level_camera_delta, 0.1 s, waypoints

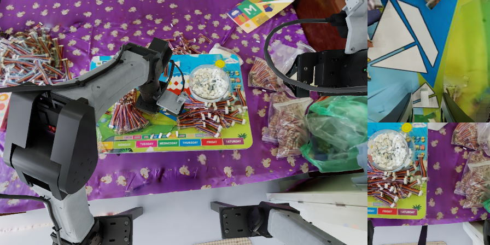R 256 311 204, -5 89 46, 100 1 7, 98. L -76 594 266, 2 100 0, -32 1 -95, 27. Camera 612, 3 94 34, 100 -3 0

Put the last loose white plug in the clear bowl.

R500500500 L498511501502499499495
